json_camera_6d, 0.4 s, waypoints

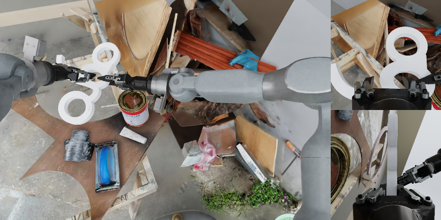R -225 -108 732, -98 -12 17, -13 -26 -96, 20. L -284 -135 750, 28 -18 94, 92 32 -21, 66. Camera 798, 0 -49 -87
{"right": {"position": [-0.225, -0.108, 0.732], "rotation": [-0.163, 0.957, -0.242, -0.135, -0.264, -0.955], "gripper": 0.020}, "left": {"position": [-0.284, -0.135, 0.750], "rotation": [0.261, -0.930, -0.259, 0.924, 0.318, -0.212], "gripper": 0.066}}

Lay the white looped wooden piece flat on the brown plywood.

{"right": {"position": [-0.225, -0.108, 0.732], "rotation": [-0.162, 0.957, -0.240, -0.135, -0.263, -0.955], "gripper": 0.000}, "left": {"position": [-0.284, -0.135, 0.750], "rotation": [0.260, -0.931, -0.257, 0.925, 0.316, -0.210], "gripper": 0.013}}
